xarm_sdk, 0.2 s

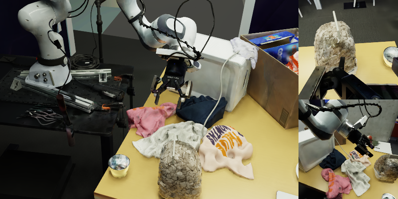R 578 -336 255, -10 -81 -58, -98 17 -7, 78. Camera 646 -1210 876, -12 82 -57, 99 16 2
arm.set_servo_cartesian([577.9, -336.3, 254.7, -173.3, -54.3, -105.5])
arm.set_gripper_position(748)

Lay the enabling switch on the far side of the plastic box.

arm.set_servo_cartesian([541.9, -314.3, 279.7, -177.1, -50.6, -110.6])
arm.set_gripper_position(752)
